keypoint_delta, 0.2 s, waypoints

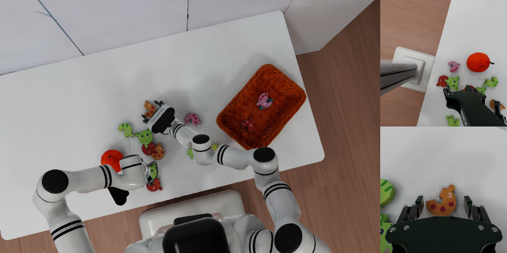R -137 1386 246, -54 70 47, 65 -1 76, 62. L -149 1345 24, 0 100 0, -47 0 88, 63. Camera 1417, 0 99 13, 100 0 0

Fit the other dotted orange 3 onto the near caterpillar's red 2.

R495508502497499497503500504 L500500500498500504502500496
